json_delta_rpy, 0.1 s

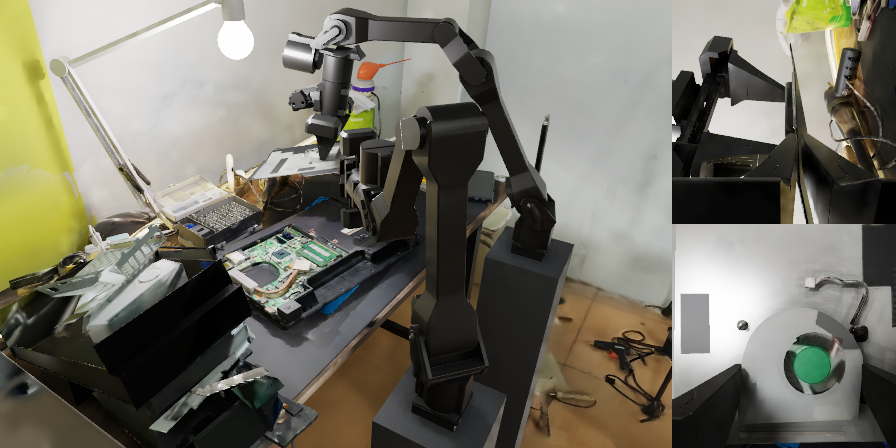R 410 -119 164, 11 8 -99, 35 -94 -3, 62. L 340 -78 160, 74 -67 -4, -3 2 -100, 1. Camera -144 737 594, 45 -73 -51, -85 -53 0

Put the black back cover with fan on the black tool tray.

{"right": {"position": {"x": 0.4, "y": -0.1, "z": 0.7}, "rotation": {"roll": 0.1, "pitch": -0.2, "yaw": 0.1}, "grip": 0.56}, "left": {"grip": 0.26}}
